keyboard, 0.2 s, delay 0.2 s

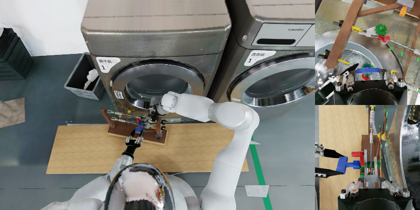R -85 1063 467, -47 88 7, 17 1 99, 30. L -135 1064 398, 26 23 94, -90 40 15, 52. Camera 1491, -2 88 47, 100 2 0

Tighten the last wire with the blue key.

R> f1 x30 L> f1 k1 l6 x41
